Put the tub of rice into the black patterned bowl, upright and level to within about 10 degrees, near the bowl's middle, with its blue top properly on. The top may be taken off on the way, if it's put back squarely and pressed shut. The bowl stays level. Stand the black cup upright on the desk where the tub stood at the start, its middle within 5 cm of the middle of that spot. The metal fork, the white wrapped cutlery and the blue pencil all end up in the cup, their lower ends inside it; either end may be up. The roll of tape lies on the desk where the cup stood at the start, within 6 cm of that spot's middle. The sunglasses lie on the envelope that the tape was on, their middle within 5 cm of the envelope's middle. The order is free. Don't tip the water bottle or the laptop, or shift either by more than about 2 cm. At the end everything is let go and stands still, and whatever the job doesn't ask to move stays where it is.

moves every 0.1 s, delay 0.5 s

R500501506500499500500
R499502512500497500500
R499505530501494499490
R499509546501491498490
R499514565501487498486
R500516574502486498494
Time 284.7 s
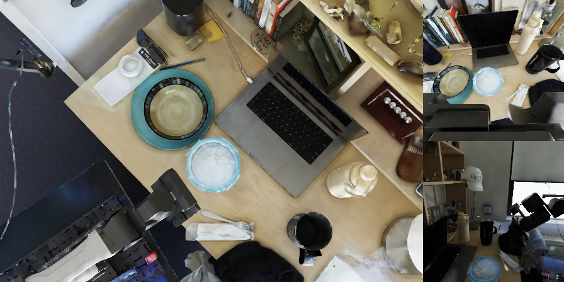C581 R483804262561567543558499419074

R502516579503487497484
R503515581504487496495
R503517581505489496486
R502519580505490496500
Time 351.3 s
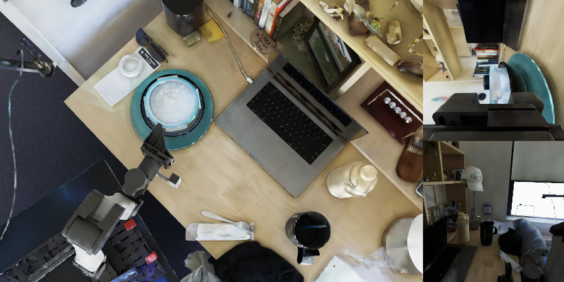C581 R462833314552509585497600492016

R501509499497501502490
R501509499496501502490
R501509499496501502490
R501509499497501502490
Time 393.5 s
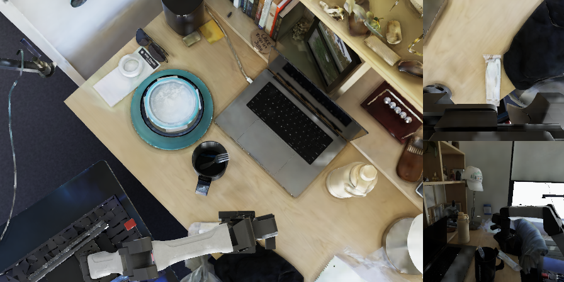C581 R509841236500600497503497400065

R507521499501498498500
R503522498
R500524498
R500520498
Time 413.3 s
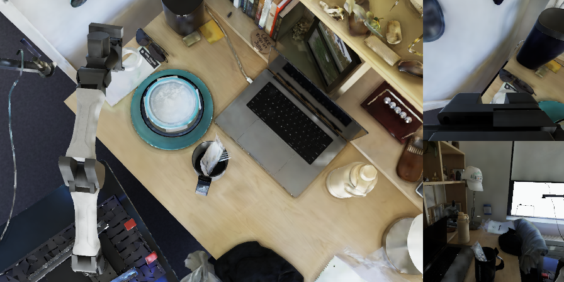C581 R426840370511573567599498486011

R499467491
R501457485
R502456478500501500490
R505467470497502500490
R508473468497503500490
R512480468498504500490
R513486470499505500490
R516489472501506500490
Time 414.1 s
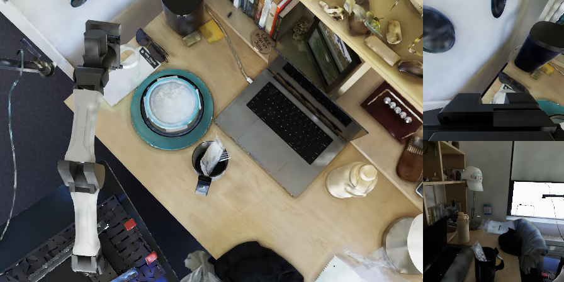C581 R426832369511572569599498486011

R521488473503507499490
R525485470504508499490
R527483468505509499490
R529481463506510498490
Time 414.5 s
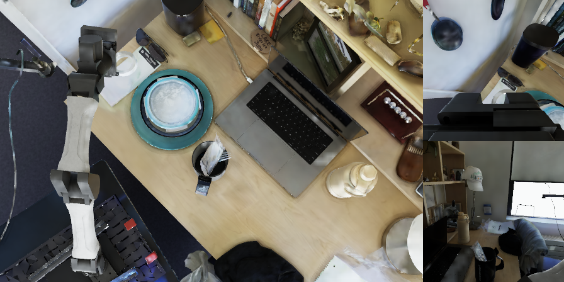C581 R426825359511575566599498486011

R530482459506510498490
R532483451505511498490
R534484447505512498490
R537484439504513498490
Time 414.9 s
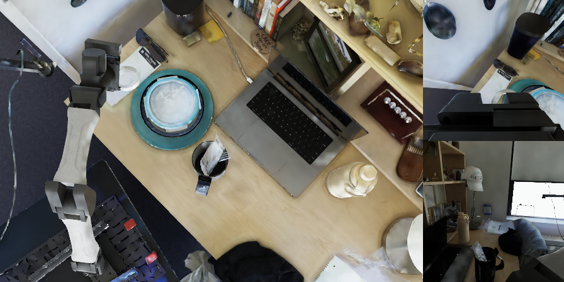C581 R429825348512577563598498483011

R539484433503514498490
R541485429503515498490
R541487428502515498490
R542490428501516499490
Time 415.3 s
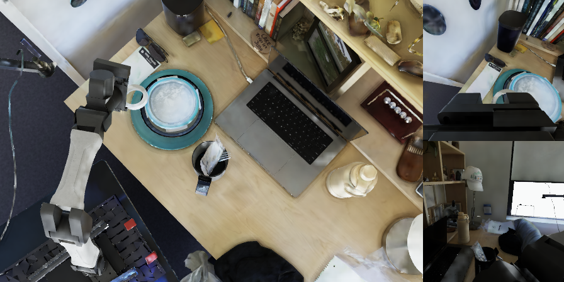C581 R436821332518576563597498475011

R543494428500517499490
R544500426498518500490
R543505425496519501490
R544507427496520502490
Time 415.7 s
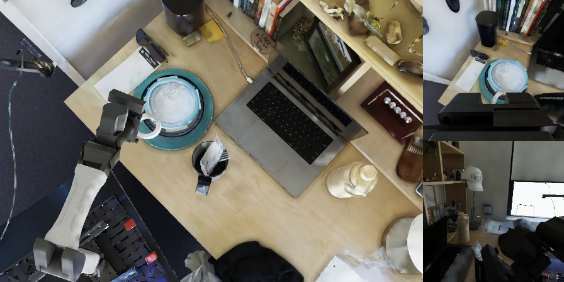C581 R448816310528574562592498461011

R545508429496521502490
R547510433496522502490
R548511437497522502490
R551514444497520503490
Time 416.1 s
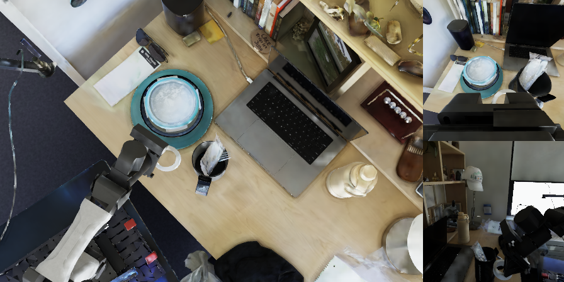C581 R464811288543570557581499441011

R555518451497519503490
R563521463498516502490
R569517471500514499490
R576514480501512497490
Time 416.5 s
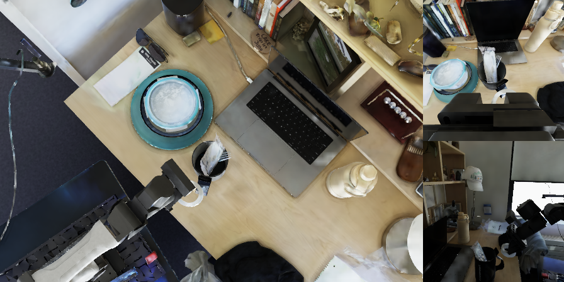C581 R482810266557571543561499421011

R580514485501511495490
R581517491501509495490
R579520494500508496490
R576520495500507497490
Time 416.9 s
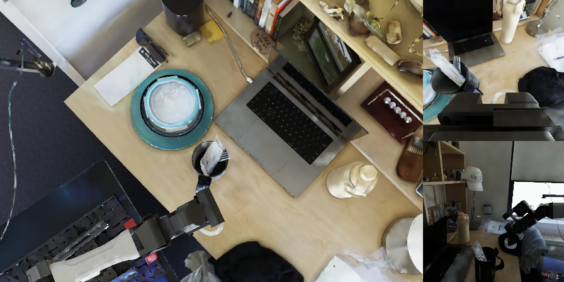C581 R498817250560575526541498409011

R573519495500507497490
R566518493500507497490
R559518491500508498490
R552519490500508499490
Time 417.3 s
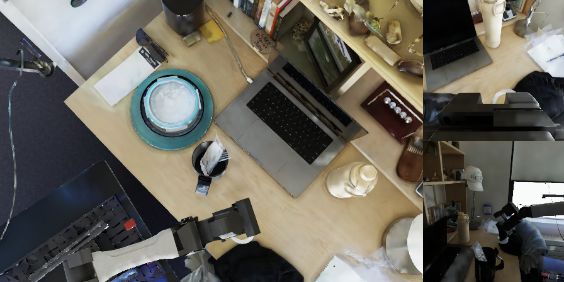C581 R522824246563575519531499405011

R546520490499508500490
R539525489499507502490
R534529489498507504490
R527537489498506505490
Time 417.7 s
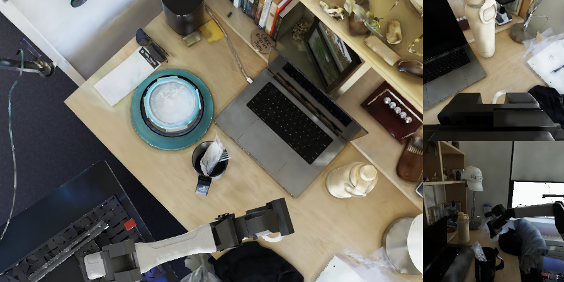C581 R544831247566573517526499404011

R522544488498506505490
R513551489498505506490
R510555489498504505490
R508548490499504504490
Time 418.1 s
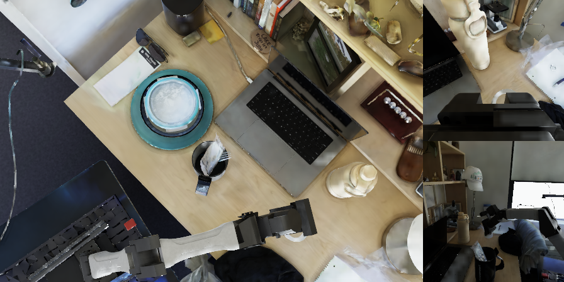C581 R561834247570570515522499402011

R508538491499503501490
R507530490499503500490
R505527490499503500490
R504525490499503501490
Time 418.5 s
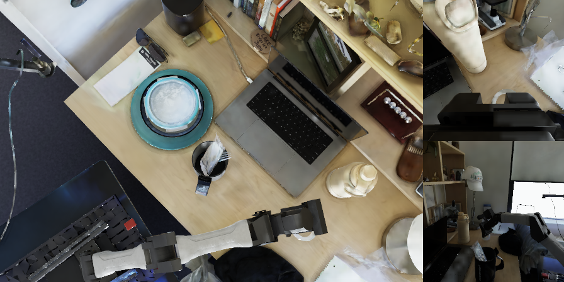C581 R568844247569572513520498402011

R502523489499503501490
R501522489499503502527
R500522489499503503527
R500518489499503503524
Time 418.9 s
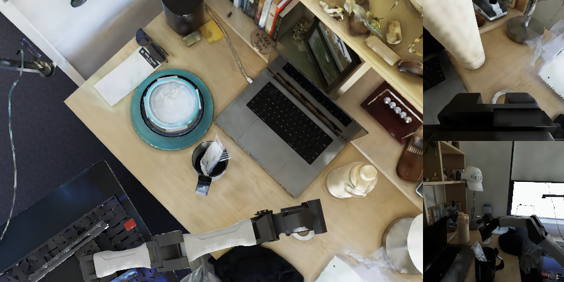C581 R569852247568573512519498402011

R500518489499503503500
R499517490499503503500
R499513493499502502500
R499507497
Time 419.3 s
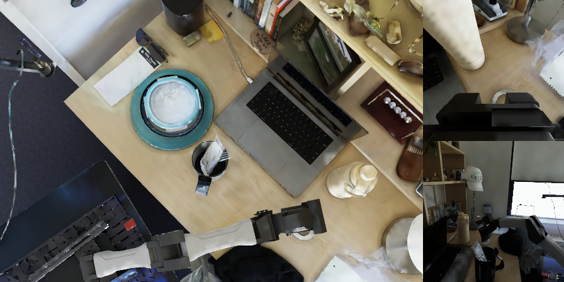C581 R570853247569572512519499402023

R499503501
R498502502
R498502502
R498502501
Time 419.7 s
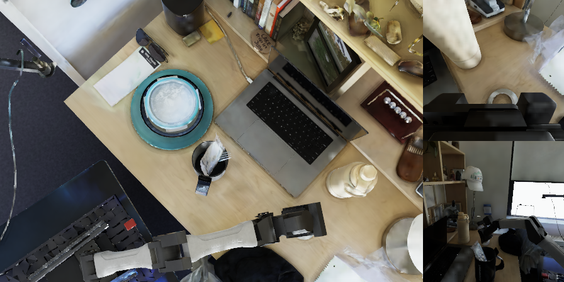C581 R570856245568573511517498402038

R498501501
R497501500
R497501500
R497501500
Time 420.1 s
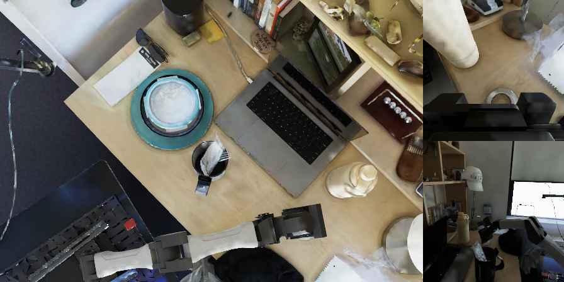C581 R570857244568573510516498401038

R497501500
R497501499
R497501499
R497501499
R497501500
R497501500
R496494499
R496487499
R494468499
R492450499
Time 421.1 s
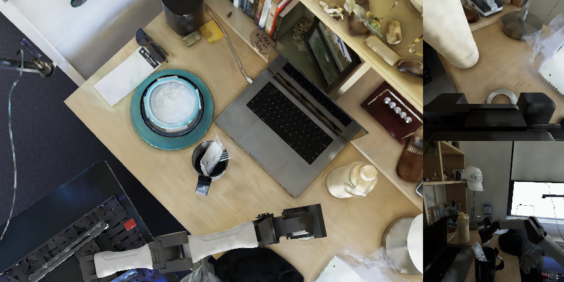C581 R571858244568572510516498401038

R487435500
R487422501501499495500
R482423502502498492500
R479430503502497491500
R474446505502496492500
R475458508502495492500
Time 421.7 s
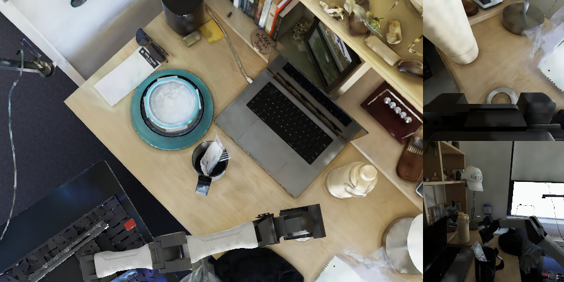C581 R567856243563577509517497401038

R472464510502494491500
R471461512503493490500
R468453513503492488500
R468446514504491485500
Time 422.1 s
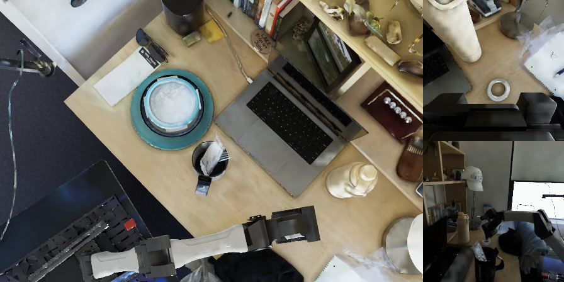C581 R557841241562578508517497401038

R461442514504490485500
R455443515504490486500
R450446518504488487500
R445449520504487488500
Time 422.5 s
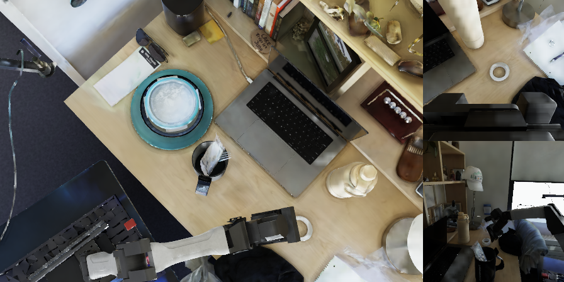C581 R541839240557582509519497402038

R442456526504484490500
R440461531503483492500
R440467539503480494500
R440473543503478495500
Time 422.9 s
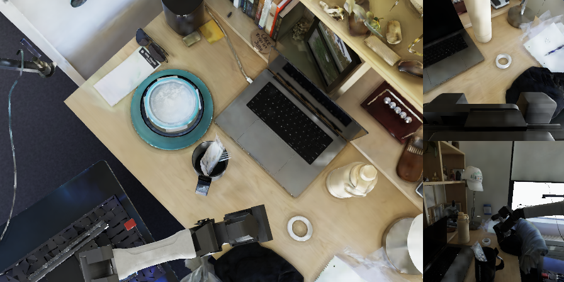C581 R522829241559580513525497403038

R442478550503476496500
R443482554503474497500
R446484562503473496500
R449487566503472496500
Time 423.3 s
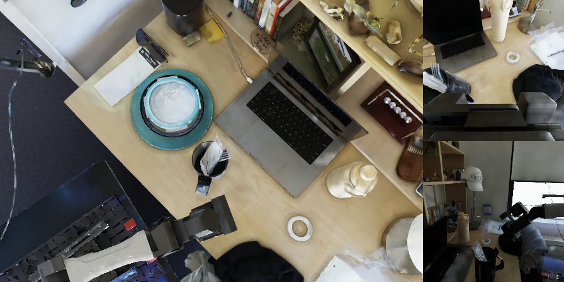C581 R501819248561576523538498408038

R453488570504473495500
R457487572505474494500
R464487577507476493505
R470482584509476490505
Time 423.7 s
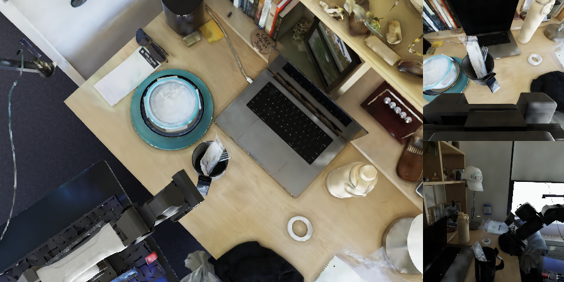C581 R480816263553576538561498421038

R476476591513477488511
R479472596515477486507
R482472599517477485512
R482473600517477485507
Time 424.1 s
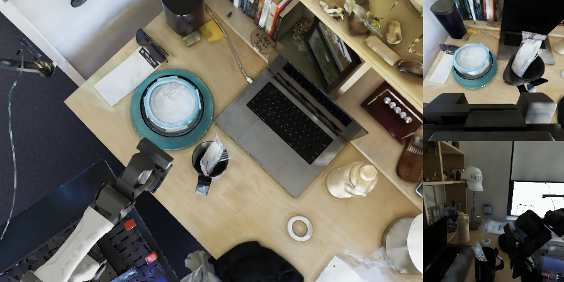C581 R460818282537578551583497444038

R486476599517477485512
R488478599517477485507
R495485596516476484510
R499491593514475484500
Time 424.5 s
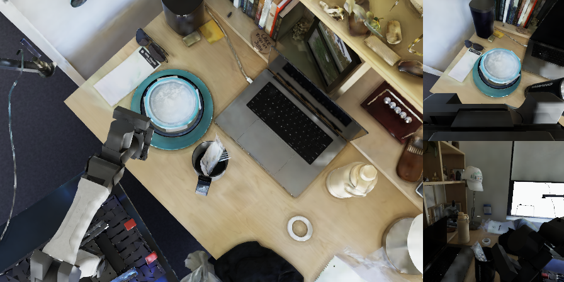C581 R448821305526576559594494467051

R509501585512475484506
R517508579511476484500
R518508566510478485505
R517504556510481486500
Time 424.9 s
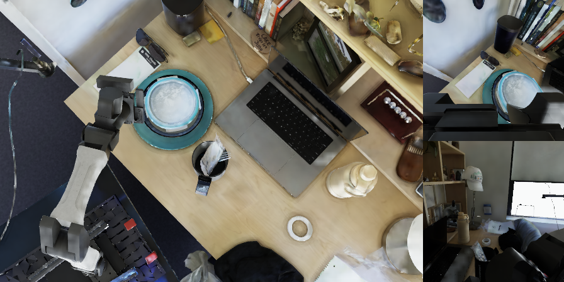C581 R442824330519571568598486488065

R516493542510486489500
R514483536511489491500
R509476529512492493500
R505474524511494495500
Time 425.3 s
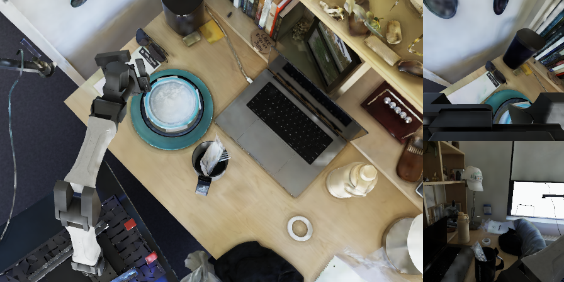C581 R444834352510568573597475509070

R504477520510496496500
R504478519510496497500
R504478519510497497500
R504478519510497497500
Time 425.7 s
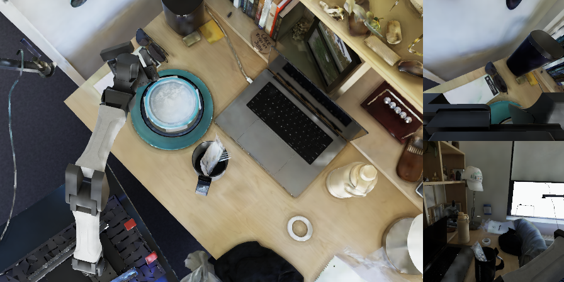C581 R447841360506567574593469520073

R504480517509498498500
R503486511506499499500
R502495505
R500503500
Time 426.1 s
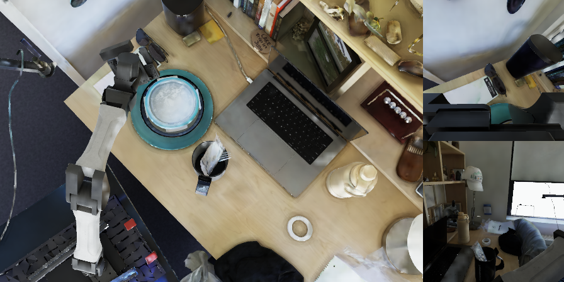C581 R448840361506566575592467522073

R499506498
R499505498
R499503498
R499502498
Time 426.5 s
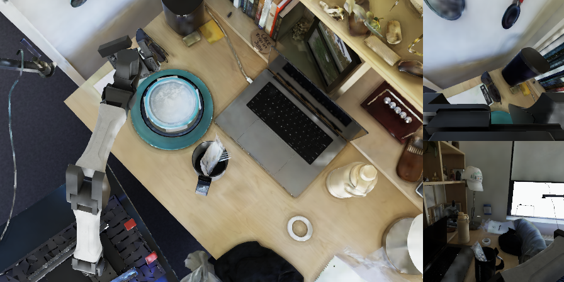C581 R449834366505559580591464521073

R499501498
R499502498
R499501498
R499501498
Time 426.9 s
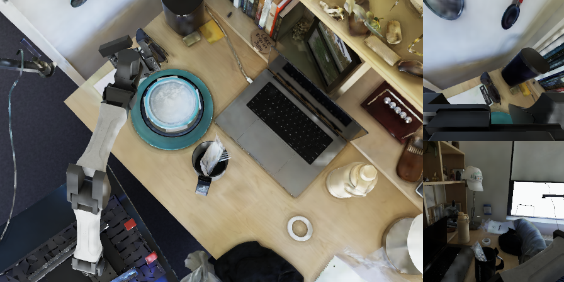C581 R449834366505559580591464521073

R499501498
R500503501
R502505505
R505510513
R508514520501500500500
R510518523
R512521524
R512518521
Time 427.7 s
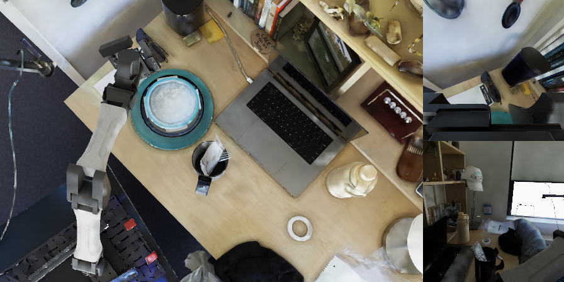C581 R449835366505560580591464521073

R510516518
R507514512
R505514510500499500500
R503517506
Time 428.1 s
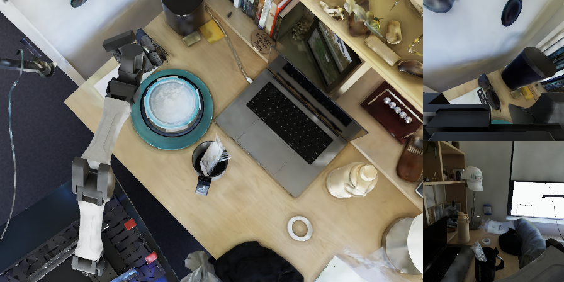C581 R451840373505559581591464521073

R503519504
R503520504
R503518506
R503514508
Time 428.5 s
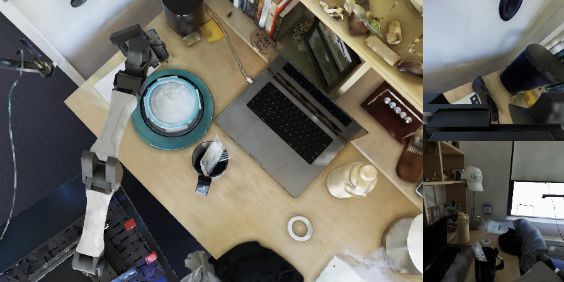C581 R454845379506558581591464520073

R504510509504500498500
R504502508504500498500
R503498507504500498500
R503500505503500498500
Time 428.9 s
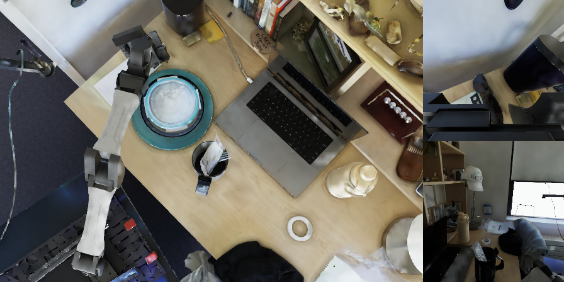C581 R453852379504561579591465522073

R503501505
R503501504
R503502503
R502503502
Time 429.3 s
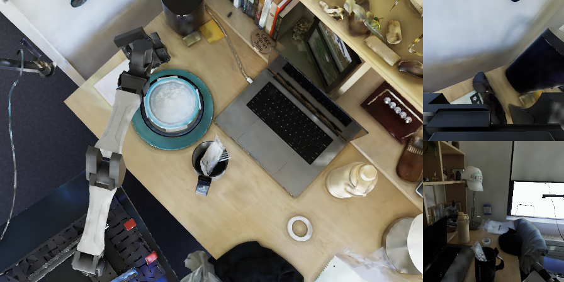C581 R454856380504561579591465521073

R502505501
R501506499
R501505499
R500503498
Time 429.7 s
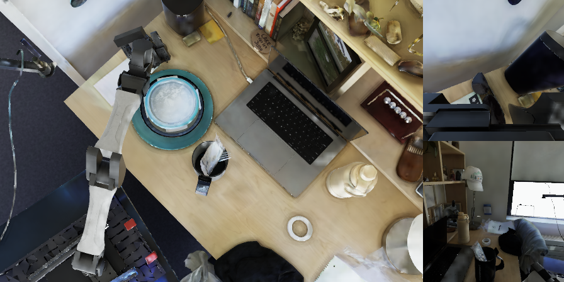C581 R454855381505559581591464521073

hold
R500500499499500501460
R500500499499500501460
R500499498499500501460
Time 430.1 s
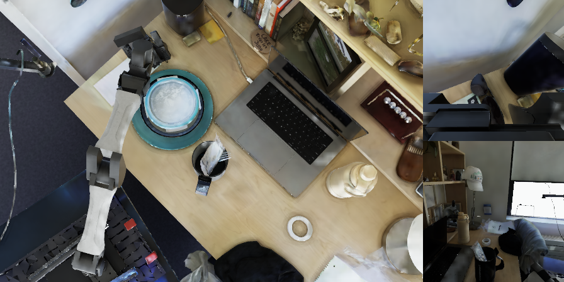C581 R454855382505558581591463521073

R500498499499500501460
R500498499499500500460
R500498499499500500460
R501495499
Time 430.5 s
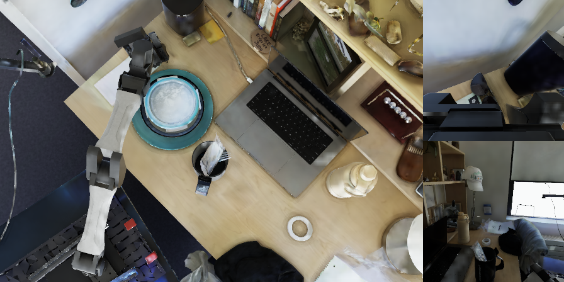C581 R454856382505558581591463521053

R501491500
R501484501501500500490
R501478502
R501473502503500499490
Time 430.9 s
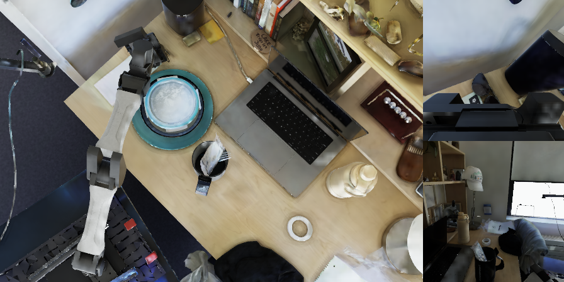C581 R454856382505559581591464521046

R501471503504500499490
R500472502504500499490
R500467502505500499490
R500461503507500498490
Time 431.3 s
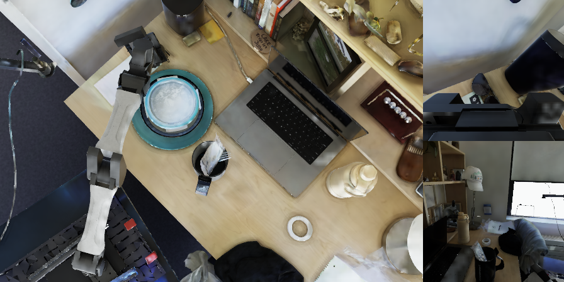C581 R454855381505560580591464522046

R501453504508500498490
R501447504509500498490
R501441505510500497490
R501437505511500497490
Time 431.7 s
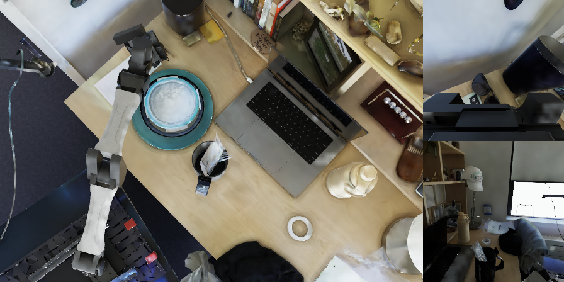C581 R454852381505560580591464522046

R501435506513500497490
R501437506512500497490
R501444506511500497490
R501454507510500497490
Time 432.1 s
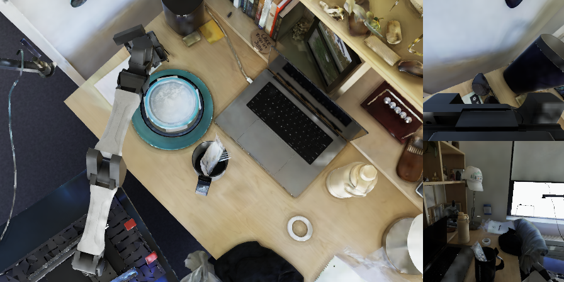C581 R454852380504561579591465522046

R501459506509500498490
R501460506509500498490
R501460506509500498490
R501460506509500498490
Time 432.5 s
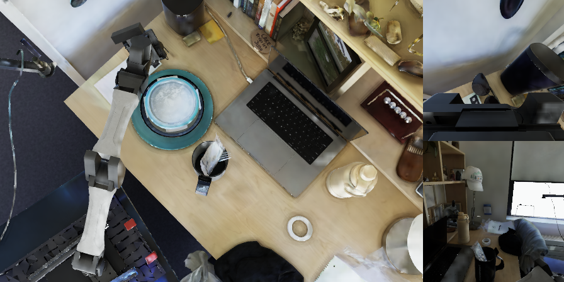C581 R454845380505559581591464521046

R501461506509500498490
R501467505508500498490
R501479504505500499490
R500497502
R499514499
R499521498496500501490
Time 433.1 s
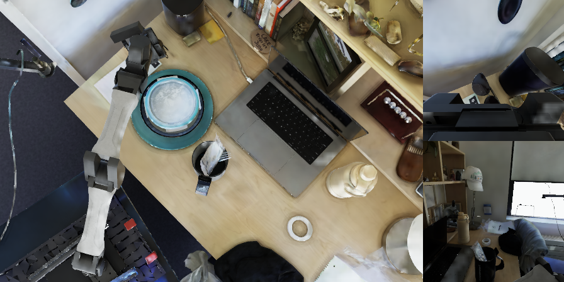C581 R454842381505557582590463520046

R499521498495500501490
R499521498496500501490
R499517498496500501490
R499515499497500501490
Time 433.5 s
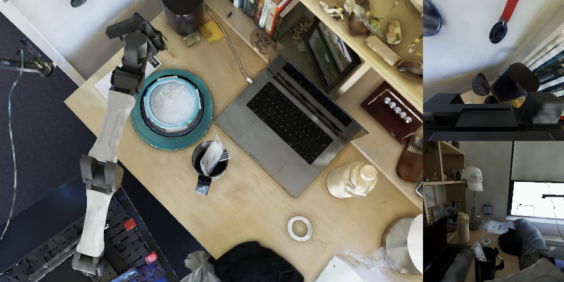C581 R455829383507548587589458516046

R499513499
R499510499
R499505499
R500502499
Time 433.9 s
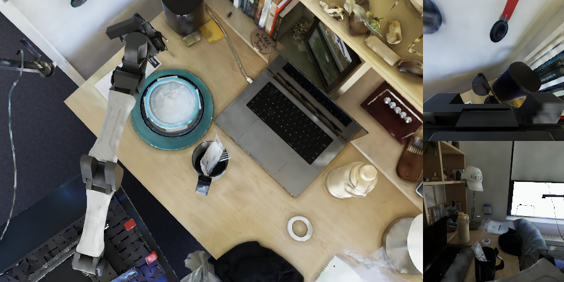C581 R455831383506549587590459517046

hold
hold
hold
hold
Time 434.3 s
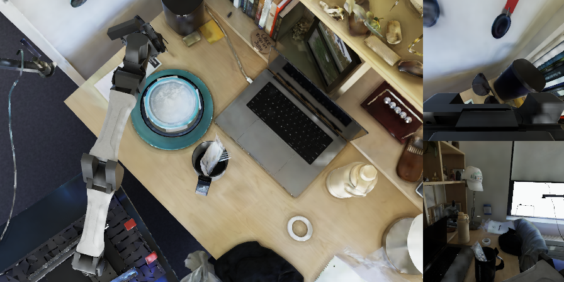C581 R455834382506551586590460518046

R500497500
R500497501
R500496501
R500494501
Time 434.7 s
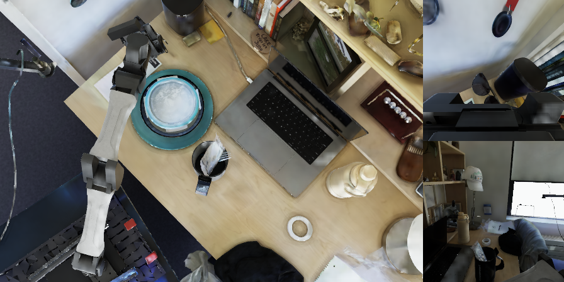C581 R455835382506552585590460518046

R500495501
R500493501
R500492501
R500487501503500499490
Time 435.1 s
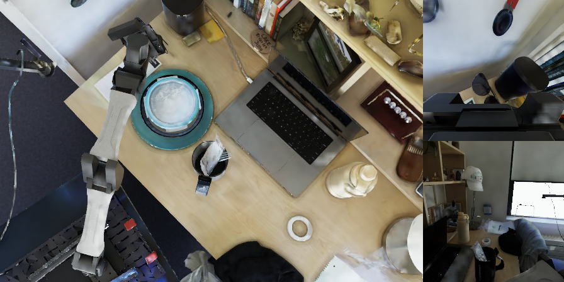C581 R454836382506552585590460518045

R500482501503500499490
R498479499502503499490
R496475497502505500490
R494474493501508500490
R492474490501511501490
R485475486501514501490
R480474485502517500490
R478473486504520500490
